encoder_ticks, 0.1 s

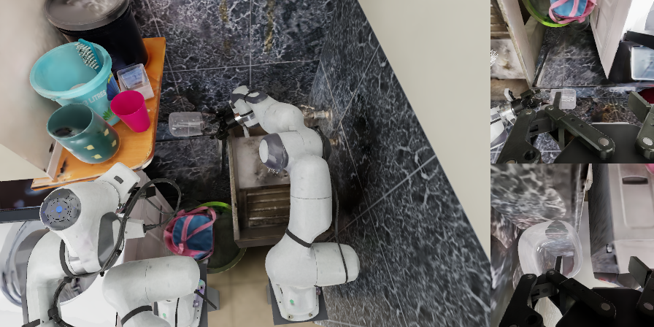R joints -3 57 17 -81 58 125 -125, 693 81 244, 0 86 -52, -100 1 2, 88. L joints 2 -89 9 -167 9 106 2, 243 275 586, 46 1 -89, -1 100 1, 88. Camera -83 -37 1313, 47 -3 -88, -9 -100 -1
2010,2700,2247,1131,2711,3474,625,88,2068,1039,2154,151,2150,3250,2076,88

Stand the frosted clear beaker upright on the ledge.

2006,2706,2256,1144,2720,3467,614,88,2068,1039,2154,151,2150,3250,2076,88
